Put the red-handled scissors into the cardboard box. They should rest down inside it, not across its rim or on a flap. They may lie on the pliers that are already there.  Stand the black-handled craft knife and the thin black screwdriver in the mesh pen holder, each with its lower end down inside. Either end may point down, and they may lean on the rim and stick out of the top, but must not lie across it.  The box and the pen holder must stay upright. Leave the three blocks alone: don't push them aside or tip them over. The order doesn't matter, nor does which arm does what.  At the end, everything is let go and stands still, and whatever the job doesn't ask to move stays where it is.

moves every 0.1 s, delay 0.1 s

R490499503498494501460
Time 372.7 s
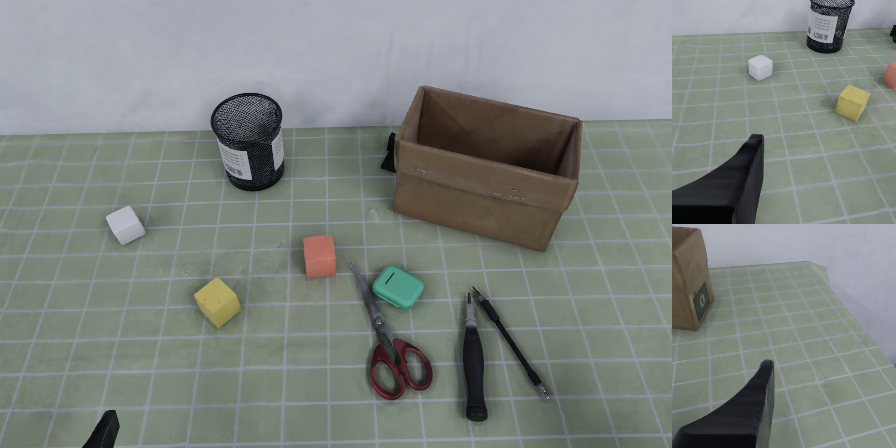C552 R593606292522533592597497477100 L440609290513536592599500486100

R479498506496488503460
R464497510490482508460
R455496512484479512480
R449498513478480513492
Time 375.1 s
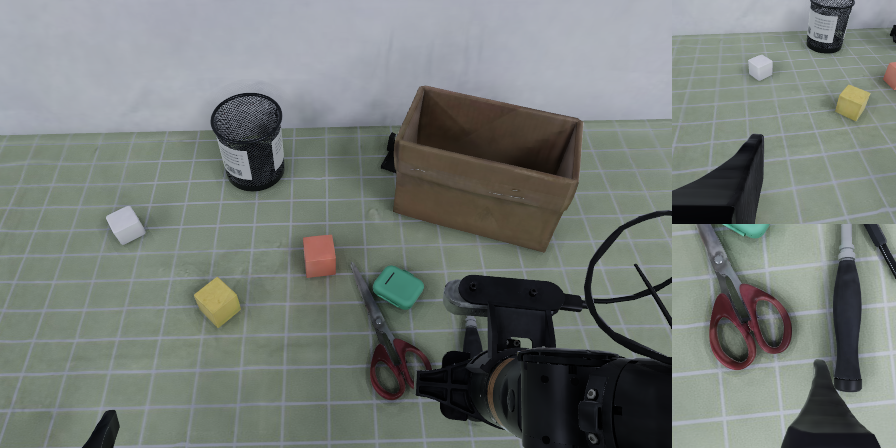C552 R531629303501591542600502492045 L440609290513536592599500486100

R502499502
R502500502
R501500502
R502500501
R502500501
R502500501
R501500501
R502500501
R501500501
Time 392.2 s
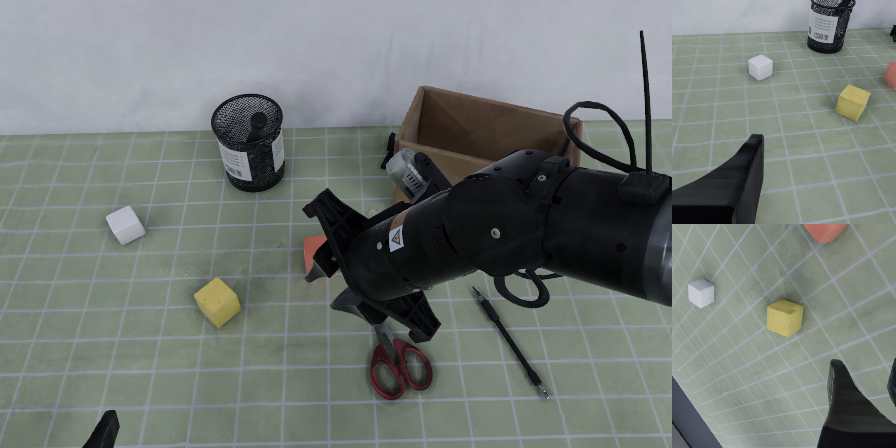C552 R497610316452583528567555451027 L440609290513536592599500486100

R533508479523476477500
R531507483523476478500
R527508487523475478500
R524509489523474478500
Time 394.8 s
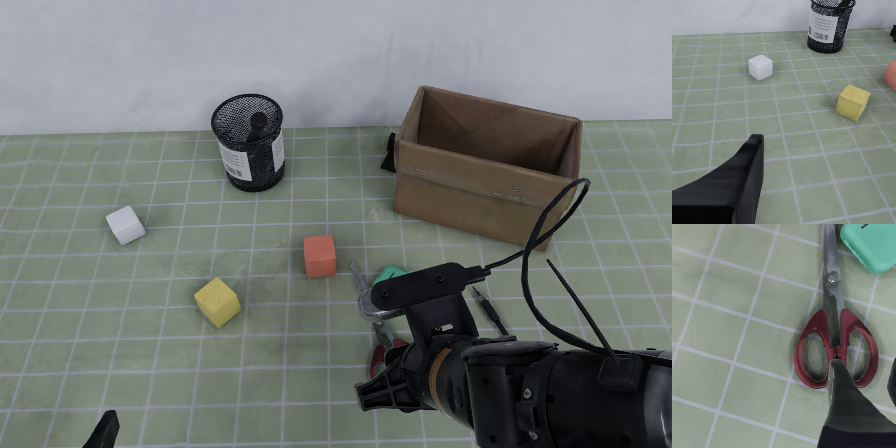C552 R515629308484587548595500531027 L440609290513536592599500486100

R497521506500499500500
R497523507500498501500
R499522507
R502521505
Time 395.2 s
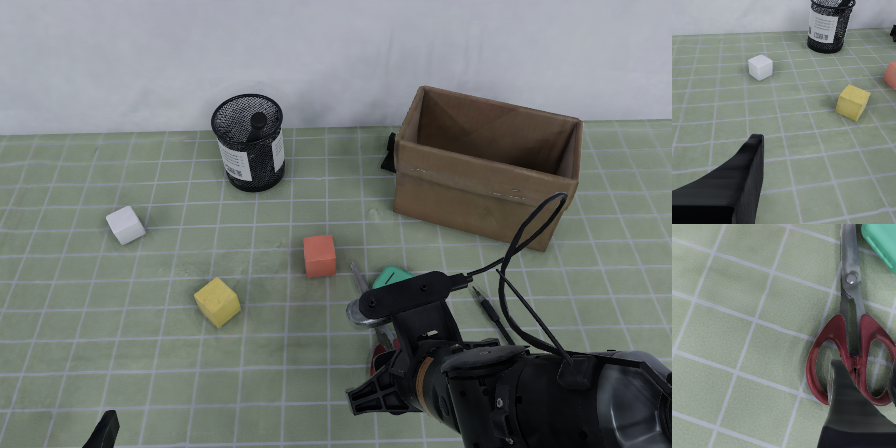C552 R513635310483586548594500534027 L440609290513536592599500486100

R503517503
R504514501
R505510500
R505507500
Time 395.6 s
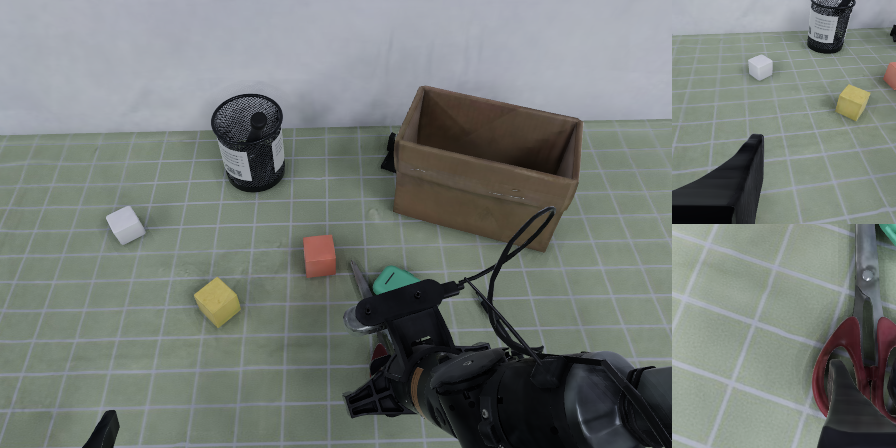C552 R512640311482586548594500535027 L440609290513536592599500486100

R505505500
R506505499
R506506499499501499495
R506506499499501498495
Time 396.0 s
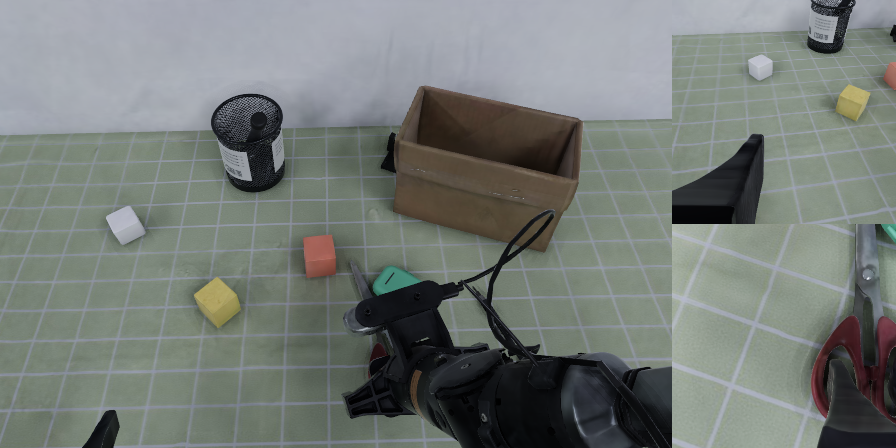C552 R512640311481586548594501535026 L440609290513536592599500486100

R506505499499501498492
R506505498499501498492
R506505498498502499492
R505505498498501499492
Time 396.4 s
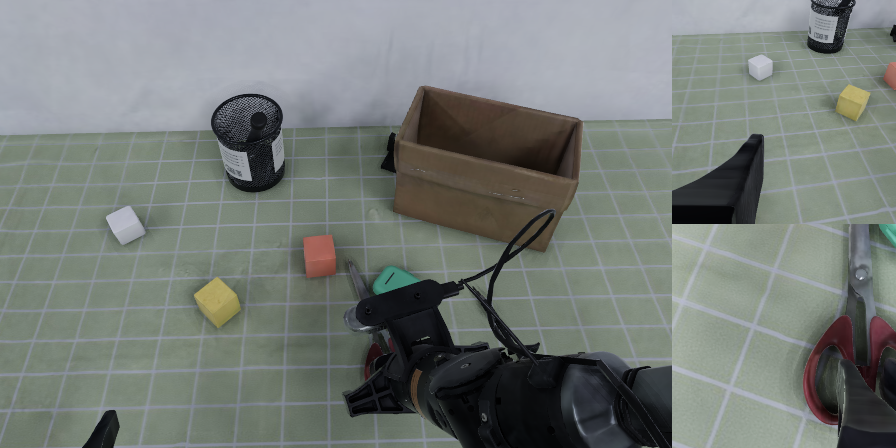C552 R512640312481585549594501535016 L440609290513536592599500486100

R505505497498501499495
R505505498499501499495
R506505498499501499506
R506505498
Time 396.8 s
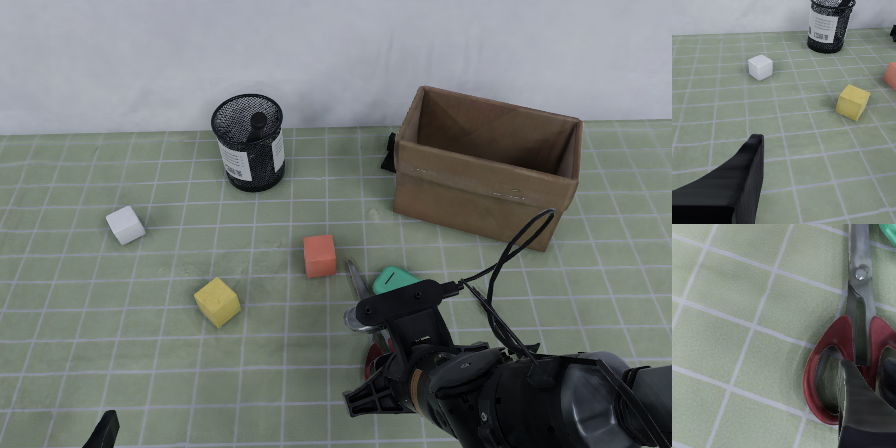C552 R512640312481585549594500535016 L440609290513536592599500486100

R506505498
R506505498
R506505498
R506505498
R506505498
R506505498
R506505498
R506505498
R506505498
R506505498
R506505498
R506505498
R506505498
R505505498
R504487498502499501500
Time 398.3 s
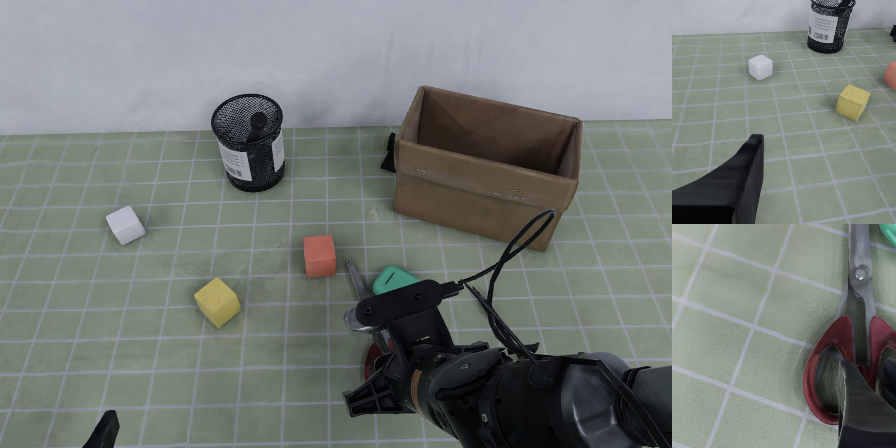C552 R512640312481585549593500536016 L440609290513536592599500486100

R503470498505496503500
R505454500510490499500
R506442503514485494500
R512441508516484489500
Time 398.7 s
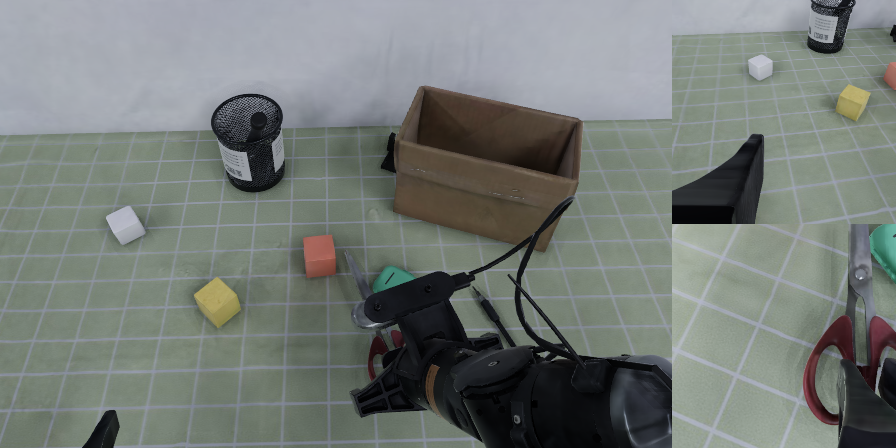C552 R513634311477583550592501540016 L440609290513536592599500486100

R517442511515485486500
R521445517514487485500
R522445522512489485500
R526449528510492484500
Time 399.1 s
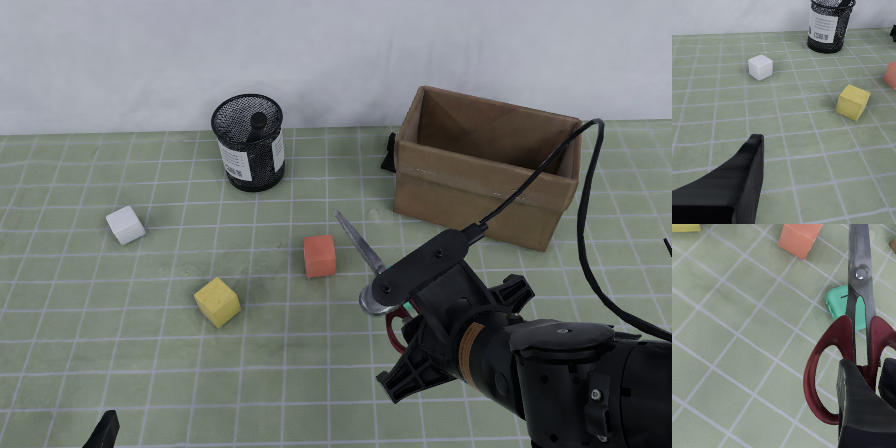C552 R517615314477577560580480556016 L440609290513536592599500486100

R528451530508493483500
R530456533506494482500
R532459534504494482500
R533463536501494481500
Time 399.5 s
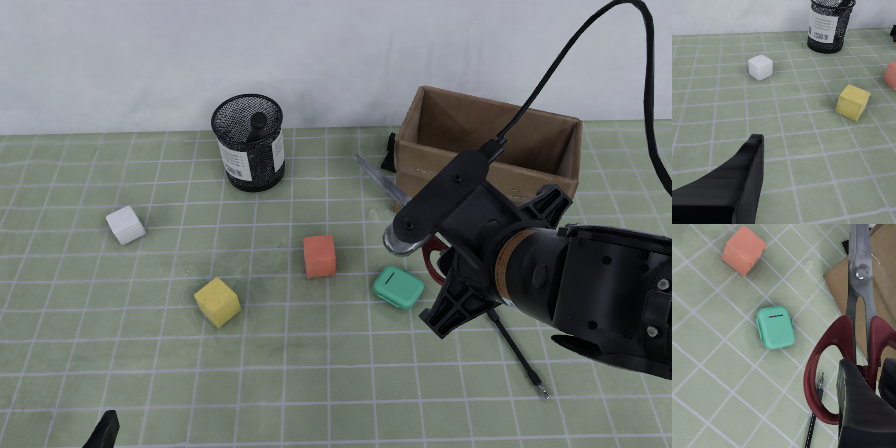C552 R526602325487575565569461560016 L440609290513536592599500486100

R533467537499494481500
R533473539497493482500
R533477539495492482500
R533480540493490484500
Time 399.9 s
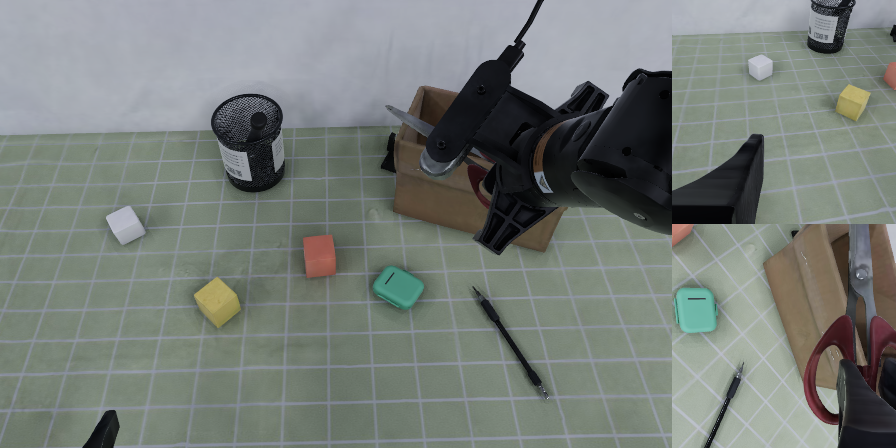C552 R536592338498577564555448565016 L440609290513536592599500486100

R533482540492488484500
R533484540492486486500
R532487540492484487500
R527490535493484490500
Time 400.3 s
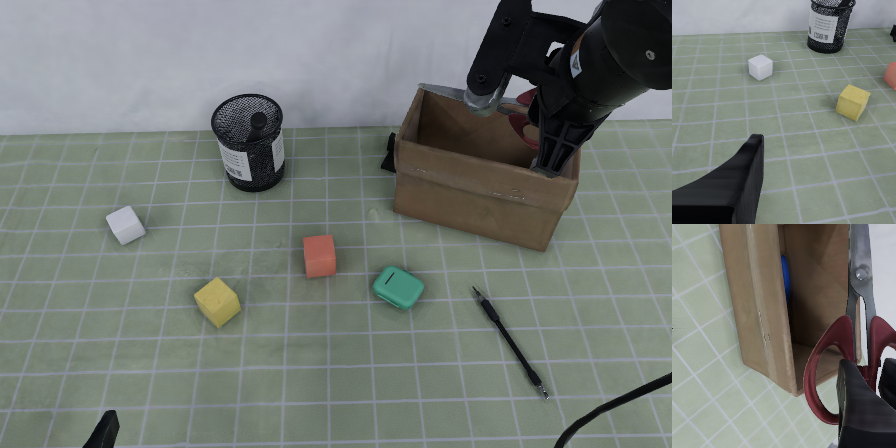C552 R547588353505582557537446575016 L440609290513536592599500486100

R523492530494484492500
R515495522496487495500
R510496516497489496500
R504495508499494499500
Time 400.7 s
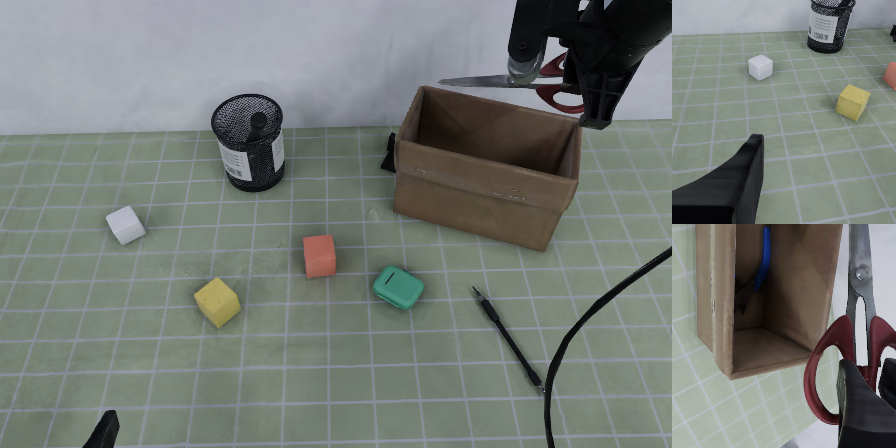C552 R555588364504585552519448584016 L440609290513536592599500486100

R501494502500497500500
R499493499
R499492499
R499492499
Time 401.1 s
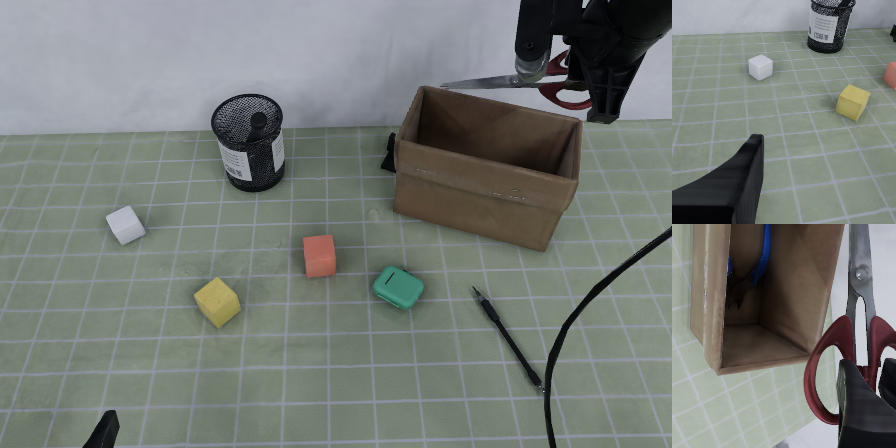C552 R556589365504586551515449585016 L440609290513536592599500486100

R499492499
R499492499
R499492499
R499493499
R499494499
R499496500
R500496500
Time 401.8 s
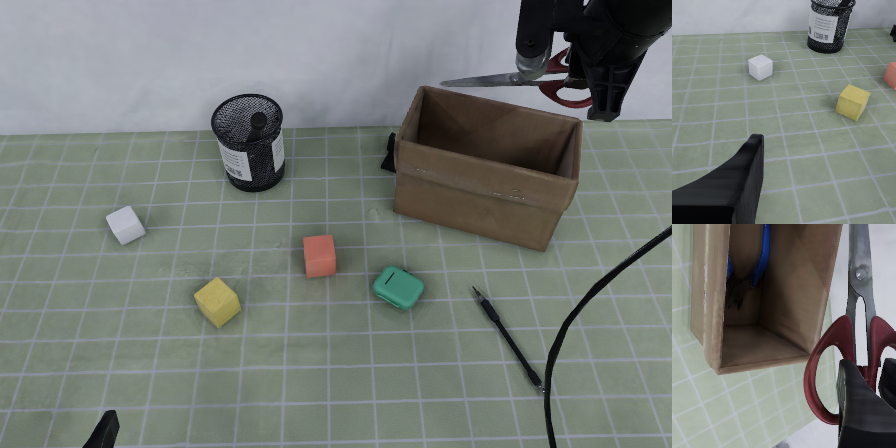C552 R556588365503586551515449585016 L440609290513536592599500486100

R500496500
R500496499
R500496499
R500496500
R499496499
R500496499
R500496499
R499496499
R499496499
R500496499
R500496500
R499496499
R499496499
R498509500498500501500
R497521501495500502500
R494538502491500503500
R493551502488500504500
R492558502487499505500
R492558502487499505500
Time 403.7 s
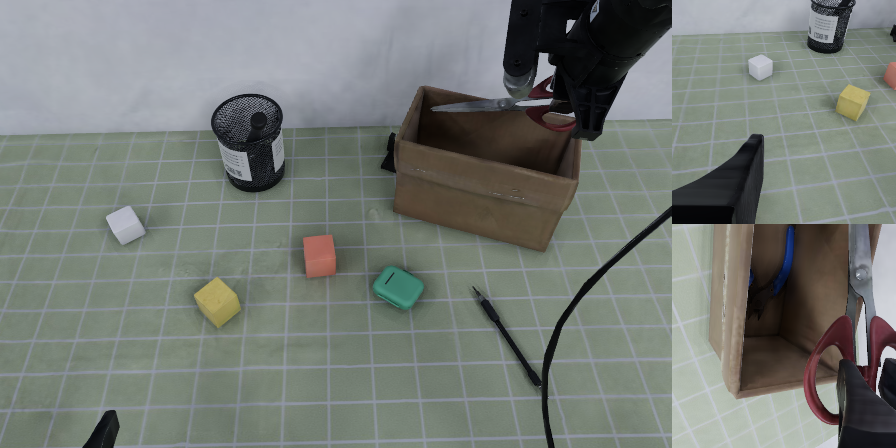C552 R555596365501590544517457589016 L440609290513536592599500486100

R494552502489499505500
R496547502491500505500
R498537502493500504500
R499531502494500503500
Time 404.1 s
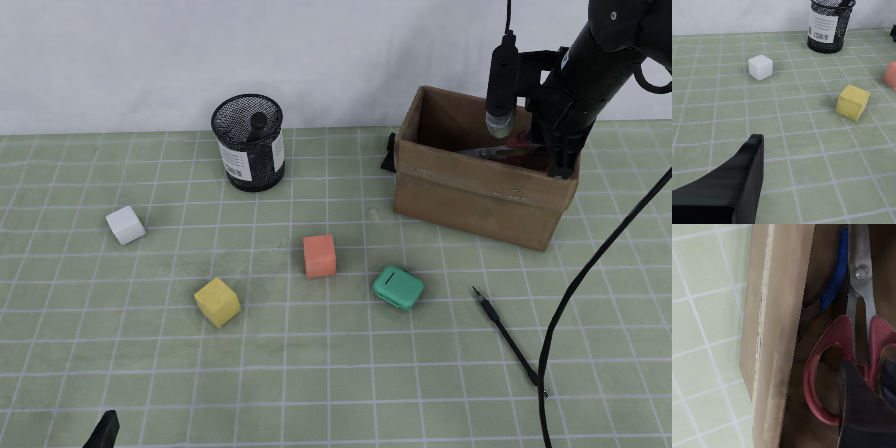C552 R553614365496595530518471594016 L440609290513536592599500486100

R499523501496500502500
R499516502498499502500
R498509502
R499505502
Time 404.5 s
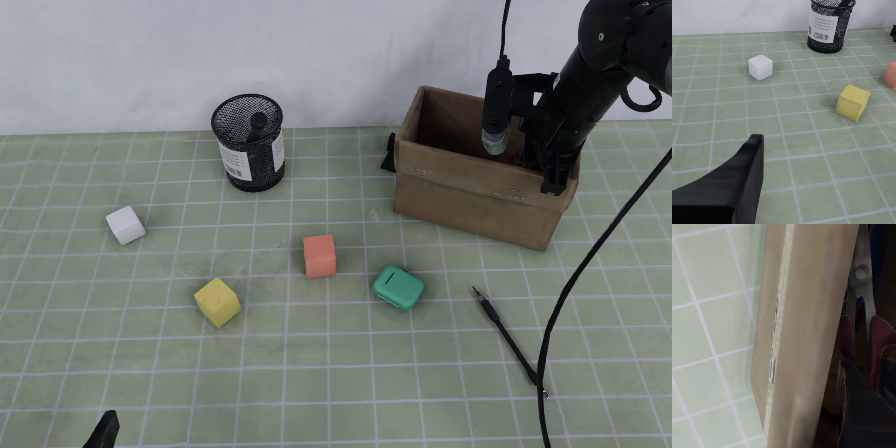C552 R553623365494597524519478596016 L440609290513536592599500486100

R499504502500500501514
R499504501500500500509
R499503501
R500503501
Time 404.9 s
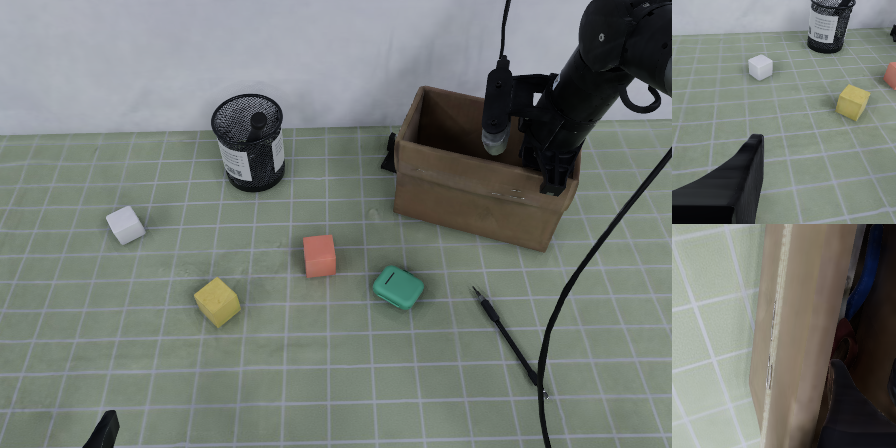C552 R553623365493597524519478596027 L440609290513536592599500486100

R499503501
R500503501
R499502501
R499502501
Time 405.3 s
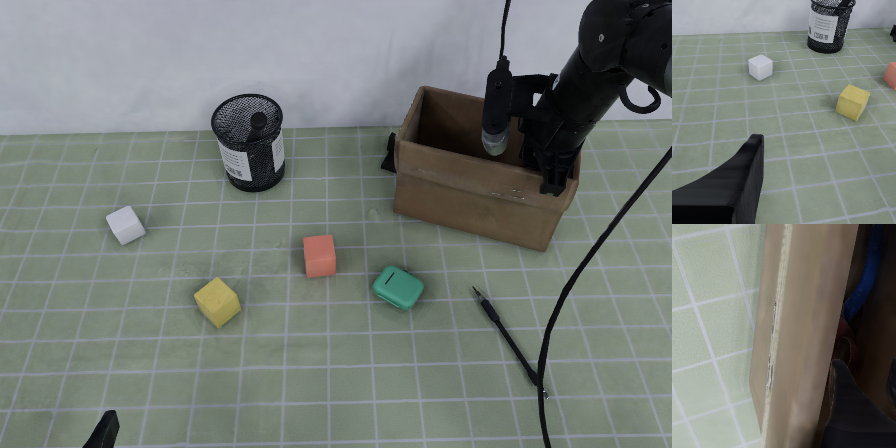C552 R553623365493597524519478596025 L440609290513536592599500486100

R499502501
R500503500
R500503500
R500502500
R500502500
R499503500
R499503500
R500502500
R500502500
R499502500
R500503500
R500503500
R500502500
R500502500
R499503500
R499503500
R500503500
R500502500
R500502500
R499503500
R499503500
R500486499503500501500
R500470498506500501500
R499449489510501502507
R499433479513502503507
R498444460511512508500
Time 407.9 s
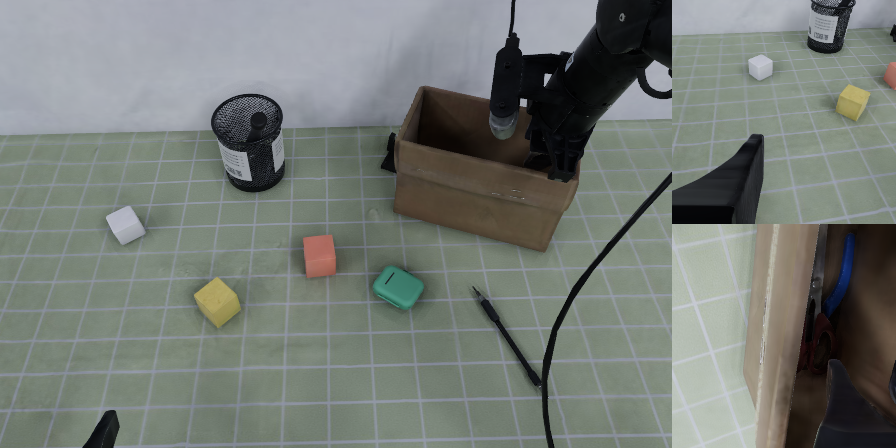C552 R553612364491595531520471594030 L440609290513536592599500486100

R495460446509522512500
R493491434504529516500
R492511429501532517500
R493529431497532517500
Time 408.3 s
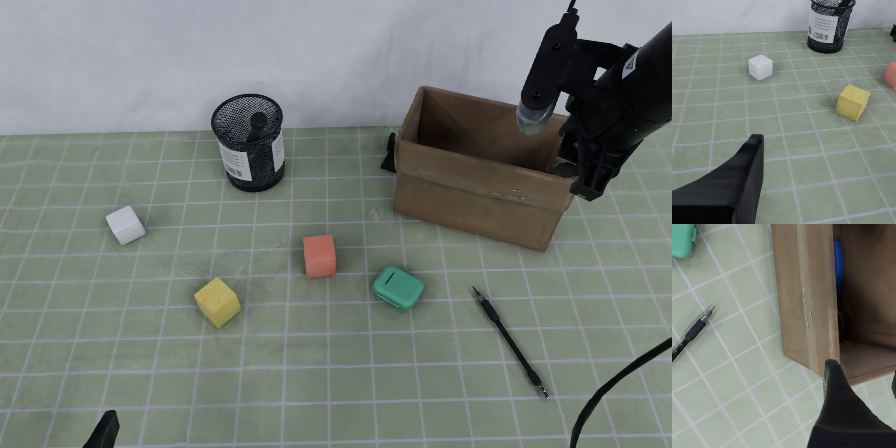C552 R552600345488591540545468584032 L440609290513536592599500486100

R493538434496532517500
R493545438494531517500
R494550441493530516500
R494547452493526513500
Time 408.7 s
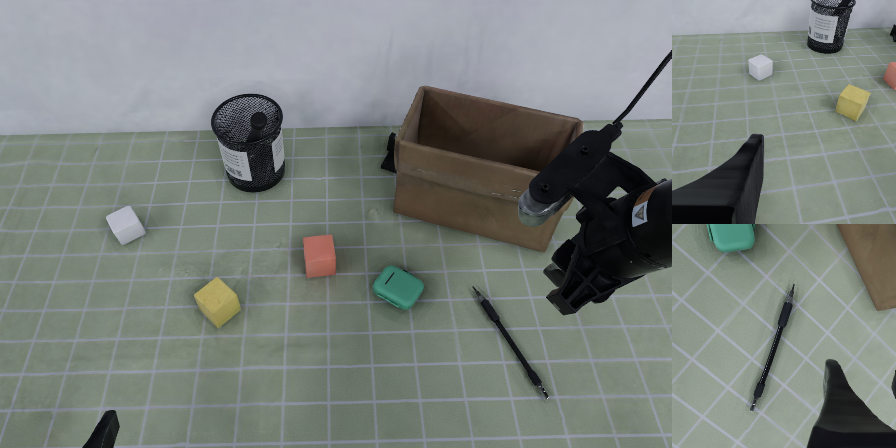C552 R551611325487591539573482566032 L440609290513536592599500486100

R494543461493523511500
R495533476495517508500
R496526485496513505500
R498516493498507502500
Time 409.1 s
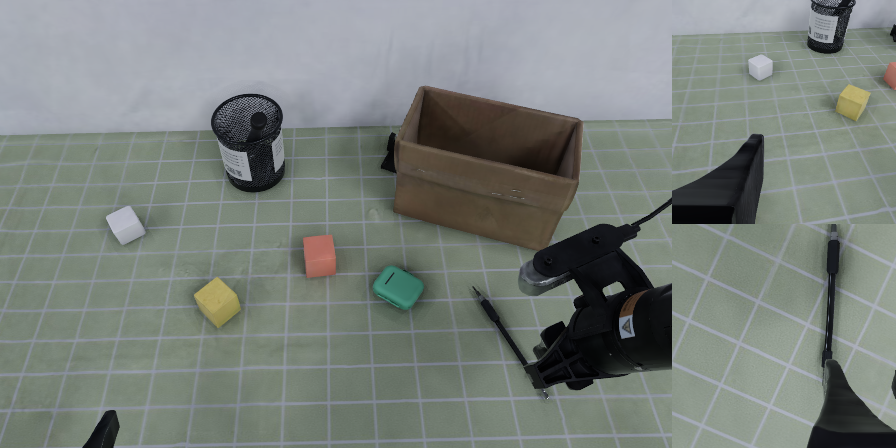C552 R549626310486593533591498542032 L440609290513536592599500486100

R499510497498503501500
R500505498
R499504498
R499504498
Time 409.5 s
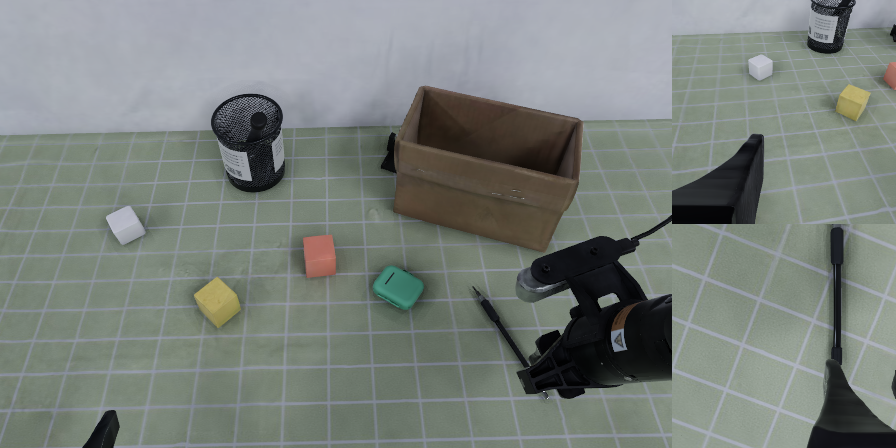C552 R549628309487594533592500538032 L440609290513536592599500486100

R500504498
R500504498
R500503498
R500503498
R500504498
R500504498
R500503498
R500503498
R500504498
R500504498
R500504498
R500503498
R500503498
R500503498
R500503499
R500503499
R500503498
R500503498
R500503499
R500503499
R500510499
R500516500
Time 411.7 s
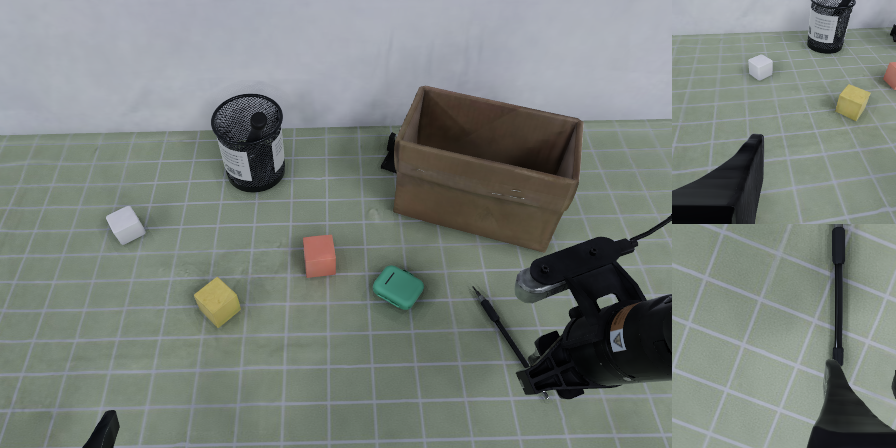C552 R549629309486594532592500538032 L440609290513536592599500486100

R499523502
R499526502
R499524503
R499522502
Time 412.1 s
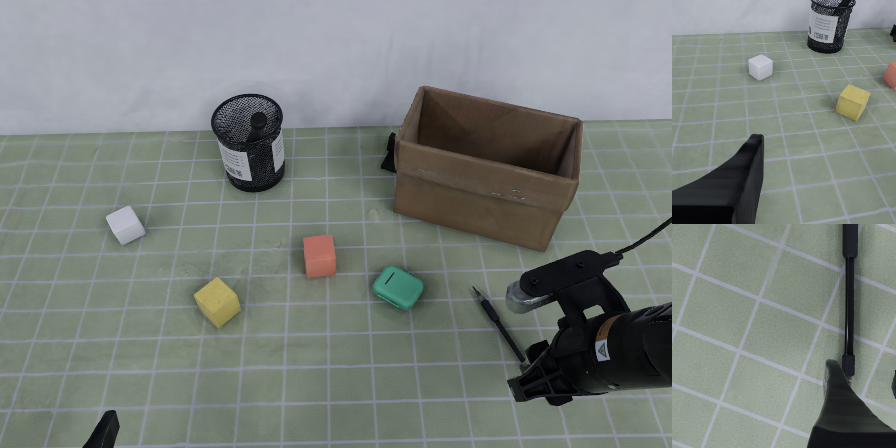C552 R548635309486594532592500539032 L440609290513536592599500486100

R500517501
R500514500
R500510499
R500507499
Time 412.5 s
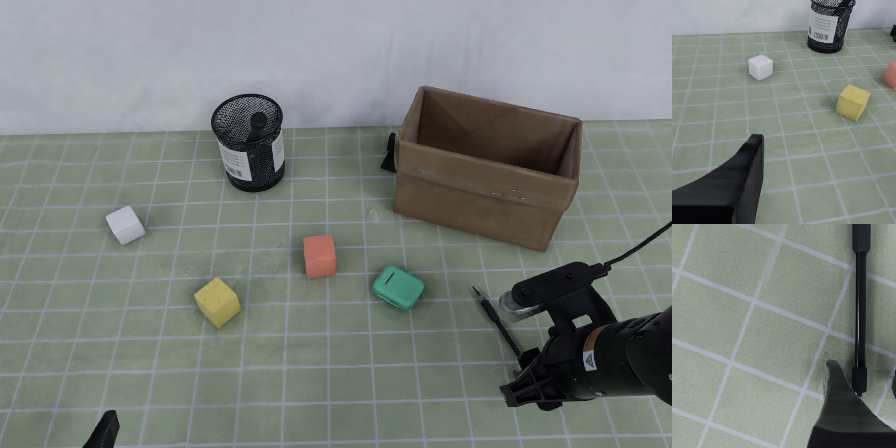C552 R548640310486594532592500538032 L440609290513536592599500486100

R501505498
R501504498
R501504497500499499495
R501504497500499499495
